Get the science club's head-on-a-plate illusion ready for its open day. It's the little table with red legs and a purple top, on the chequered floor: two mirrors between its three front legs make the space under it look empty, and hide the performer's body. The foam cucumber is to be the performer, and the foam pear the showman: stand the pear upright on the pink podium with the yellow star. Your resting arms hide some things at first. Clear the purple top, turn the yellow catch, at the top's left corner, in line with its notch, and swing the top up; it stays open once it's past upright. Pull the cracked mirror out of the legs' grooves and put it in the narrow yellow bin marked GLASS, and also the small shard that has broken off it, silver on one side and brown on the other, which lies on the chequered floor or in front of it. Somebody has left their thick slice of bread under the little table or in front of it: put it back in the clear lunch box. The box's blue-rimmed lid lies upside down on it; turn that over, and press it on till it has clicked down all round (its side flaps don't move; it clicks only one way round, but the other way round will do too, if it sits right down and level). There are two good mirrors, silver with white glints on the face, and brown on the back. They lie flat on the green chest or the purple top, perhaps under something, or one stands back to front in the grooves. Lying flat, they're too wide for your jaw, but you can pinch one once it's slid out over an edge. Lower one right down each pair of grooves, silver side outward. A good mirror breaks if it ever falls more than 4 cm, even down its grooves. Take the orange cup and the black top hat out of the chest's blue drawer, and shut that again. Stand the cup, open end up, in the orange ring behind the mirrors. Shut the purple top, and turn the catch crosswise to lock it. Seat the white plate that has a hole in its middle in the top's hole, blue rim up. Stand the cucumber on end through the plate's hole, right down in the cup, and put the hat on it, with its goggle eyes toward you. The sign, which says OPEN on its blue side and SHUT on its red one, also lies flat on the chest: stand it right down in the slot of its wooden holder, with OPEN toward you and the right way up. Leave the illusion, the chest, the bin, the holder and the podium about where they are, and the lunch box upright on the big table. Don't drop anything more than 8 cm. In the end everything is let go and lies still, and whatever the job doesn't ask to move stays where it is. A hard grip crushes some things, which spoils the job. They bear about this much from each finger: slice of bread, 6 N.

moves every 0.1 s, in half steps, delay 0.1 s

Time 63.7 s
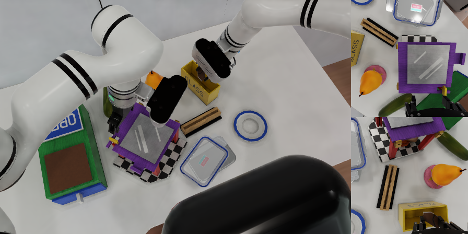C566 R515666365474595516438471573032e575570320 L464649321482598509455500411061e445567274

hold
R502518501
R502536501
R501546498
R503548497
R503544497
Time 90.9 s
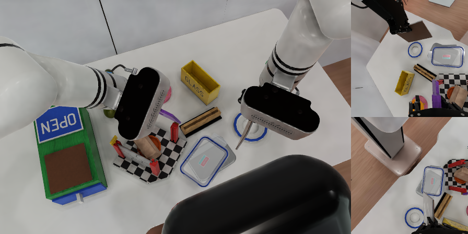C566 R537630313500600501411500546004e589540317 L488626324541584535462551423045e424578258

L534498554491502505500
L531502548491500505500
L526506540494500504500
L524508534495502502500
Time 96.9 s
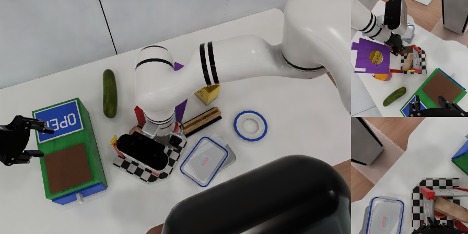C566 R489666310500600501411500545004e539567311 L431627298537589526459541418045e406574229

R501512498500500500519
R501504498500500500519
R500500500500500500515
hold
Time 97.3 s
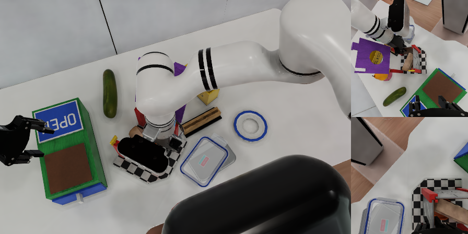C566 R489668309500600501411500545020e538569311 L431627298537589526459541418045e406574229

hold
hold
R498478499500504500500
R498456499500508500500
R488446497498524504500
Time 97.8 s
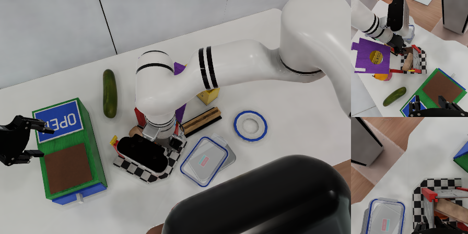C566 R489666309500600501412500547021e539568311 L431627298537589526459541418045e406574229

R484452497498538506500
R481462494498548506500
R479468493499556506500
R478476491499556508500
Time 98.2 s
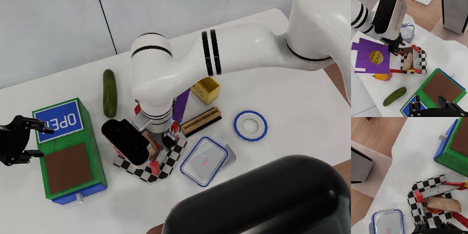C566 R486658308497600500430498572021e539563312 L431627298537589526459541418045e406574229

R476482490499554508500
R477490492499556508500
R475494492499556508500
R477498492499556508500
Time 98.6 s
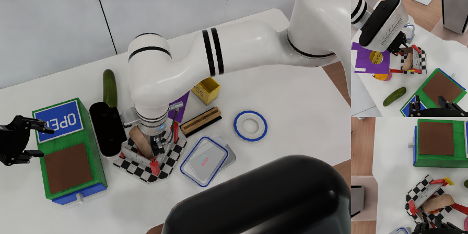C566 R482655306492600501467497594021e539562312 L431627298537589526459541418045e406574229

R476498490499554508500e495514496
R477498488497554507500e493514495
R480502487497556507500
R481502488497554507500
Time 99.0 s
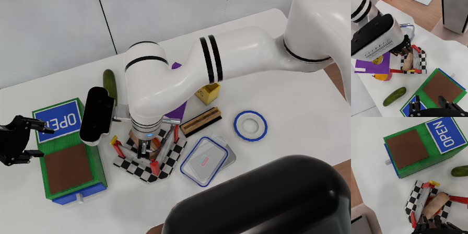C566 R477654305487599504510497599021e538563311 L431627298537589526459541418045e406574229

R480500487499550508500
R484498491500538504500
R486498492499524502500
R493500497499512502500
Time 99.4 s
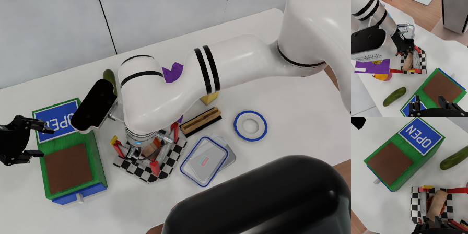C566 R474655303485599507543500591021e536564310 L431627298537589526459541418045e406574229

R496500498
hold
hold
hold
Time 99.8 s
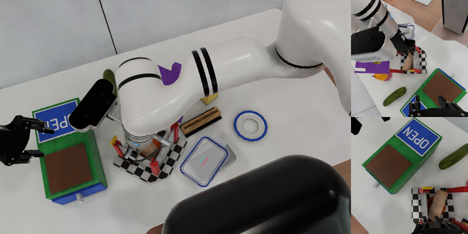C566 R473655303485599507545500589021e536564310 L431627298537589526459541418045e406574229

R497520501
R493540501
R496554500
R495558496
R500548496
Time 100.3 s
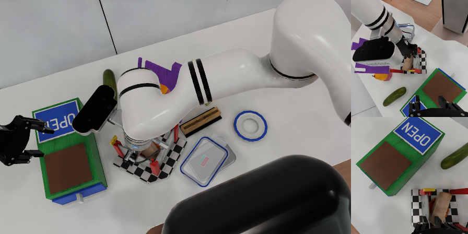C566 R472662304484598508546500589021e535568308 L431627298537589526459541418045e406574229

R501534494
R501516498500500500478
R501506498500500500478
R500500500500500500488
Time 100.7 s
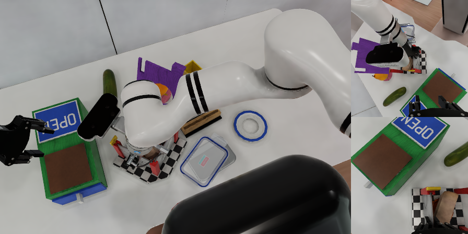C566 R472668303484598508546500589008e534572307 L431627298537589526459541418045e406574229

hold
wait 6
R500488500
R500476500
R497454501
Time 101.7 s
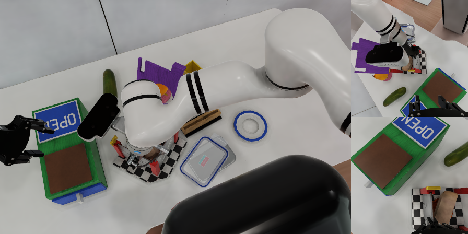C566 R472667303485599508545500589004e534571307 L431627298537589526459541418045e406574229

R497442501
R499436502
R498436504
R498434504
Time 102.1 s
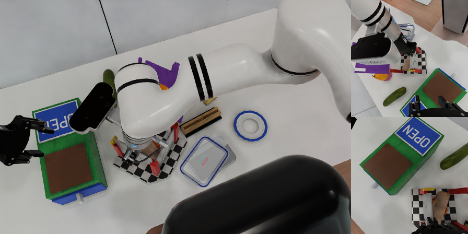C566 R472656303485599507545500589004e535565309 L431627298537589526459541418045e406574229

R498434504
R497428503
R497420503
R518412494502504501497
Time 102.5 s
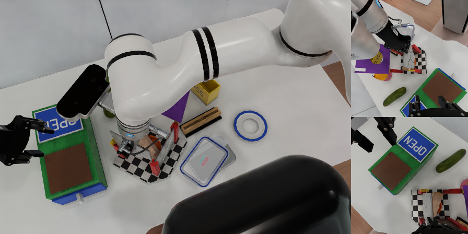C566 R472643303485599507546500589004e536557310 L431627298537589526459541418045e406574229

R540410487503506499497
R572432479505508498497 L521508496498502504494
R592454472505512498497 L544518495495502507494
R608470481504512495497e560484528 L576534489493506510482
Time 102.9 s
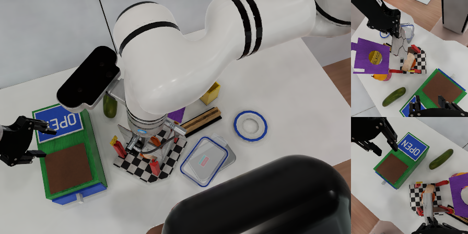C566 R483628298486599510550499586004e541548313 L433628298535590525458539418043e406575230

R610474497505514498497e566490528 L596542489492506514485
R607482529505512498497 L610546488492508514487
R603488553503510497497 L611546491494510515494
R593492577503512497497 L611546491491510516500
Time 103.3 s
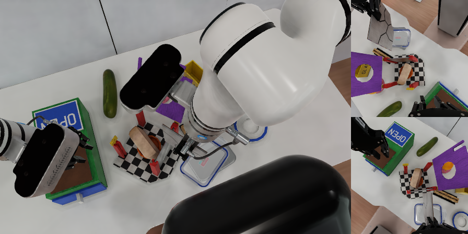C566 R504624299489598513556495582004e556545318 L452637295526595518453529416025e411579237

R585498586503512497497 L611544491491510516500
R574498597503514499497 L613542490492510514500
R568498601503514499497 L614544488492510514500
R551504609503514499497 L615544486491510516500
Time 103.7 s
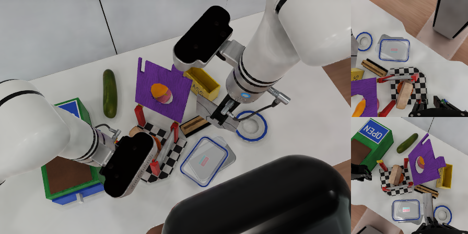C566 R520623316492598516561493579004e575545321 L473647293516598510448517417023e423584252

R540510611503514499497 L615544486491508516500e617526572
R513530608503514499497 L615544486492510514500e623520559
R493546602503514497497e479546508 L612546483490510513500
R466562585503512499497e450554511 L591536487493508512500
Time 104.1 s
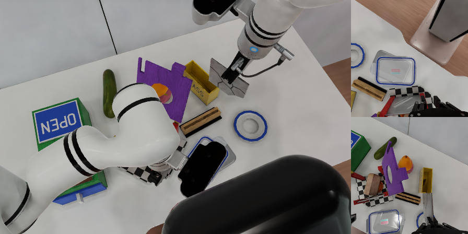C566 R526627338495598519567490573004e582549320 L494656290505600503443505418023e443588266

R453570574503510499497 L572526490494506508500
R446568570503508499497 L538512492
R444564570503508499497 L515504496e507476514
R454552552503506499497 Le492470514
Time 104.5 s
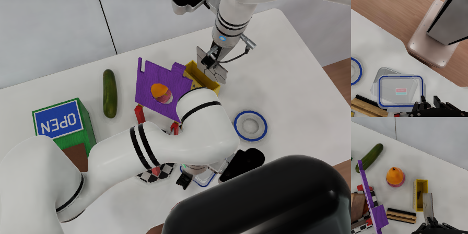C566 R518640355497598521573488567004e570558322 L506661289500600500440500420023e457587270

R463542536501504498497 L498496504
R477520518
R489506504
R496498498
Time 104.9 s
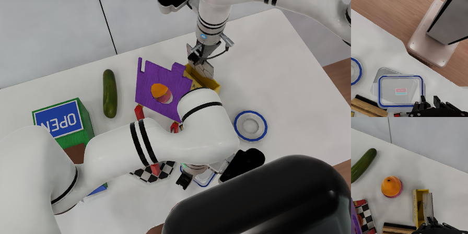C566 R513647362499598521575486565004e560562320 L506661289500600500440500420023e456584272

hold
hold
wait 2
R497518501
R496536500
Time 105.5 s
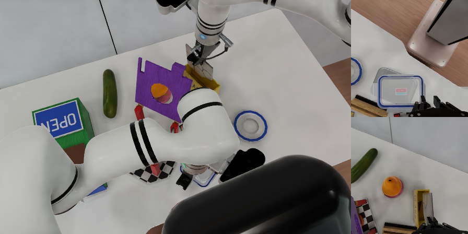C566 R512647362499598522575486565004e559563320 L506660289500600500440500420023e456584272

R499560497
R500572496
R502572496
R500566496
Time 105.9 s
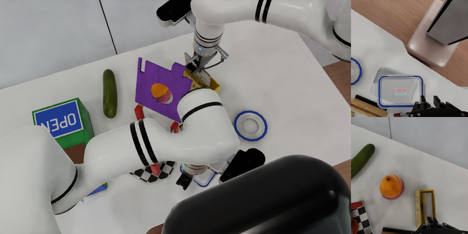C566 R512658362499598522575486565004e558568319 L506660289500600500440500420023e456584272

R499550497
R500538496
R499518497500498500517
R501508498500498500517
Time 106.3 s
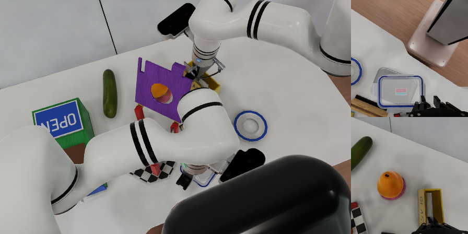C566 R512667362499598521575487565005e556573317 L506660289500600500440500420023e456584272

R500502500502498501513
hold
R504502502
R503502503
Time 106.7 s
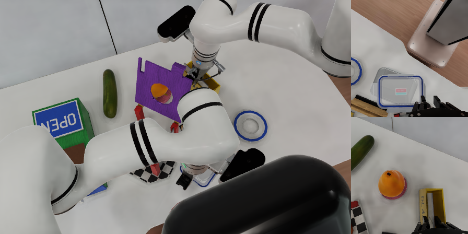C566 R512667361498598522574487566019e556574317 L506660289500600500440500420023e456584272

hold
hold
hold
hold
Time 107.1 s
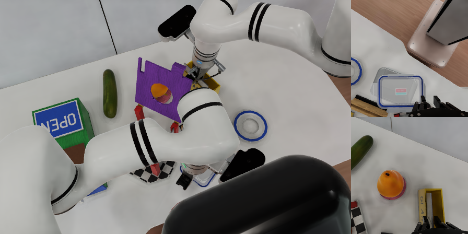C566 R512667362498598522574486566019e556574317 L506660289500600500440500420023e457584272

L502518501
L503534499500498500500
L503542499
L503540499e500502500
L503532499e498494504
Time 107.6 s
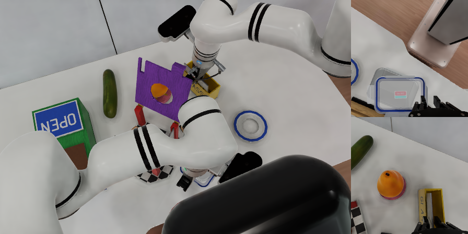C566 R512668362498597522574486566019e556574317 L506667289500600500441500419023e457586271

L502524501
L499514502502498501477
L500506500500498500477
L503500499500500500487
